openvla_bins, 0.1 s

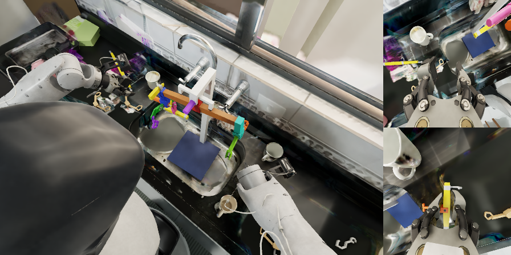R 301 227 864, 45 22 86, 39 83 -41, 18. L -258 -160 896, 58 9 81, 44 80 -41, 42. Camera 931, 0 -45 -89

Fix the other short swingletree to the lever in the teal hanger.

125 120 126 138 119 125 0 128 128 128 128 128 128 88
